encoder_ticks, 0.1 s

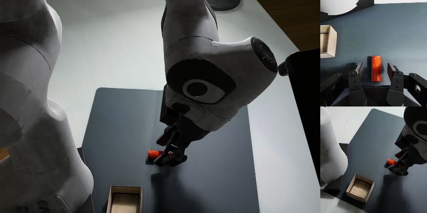R joints -19 7 17 -162 12 140 144, 229 19 35, -47 18 -87, 37 93 0, 46. Camera 91 -432 700, 19 64 -74, 96 -28 0
1827,2123,2239,200,2182,3636,3682,46

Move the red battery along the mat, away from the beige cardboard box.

1831,2136,2240,198,2183,3653,3686,46
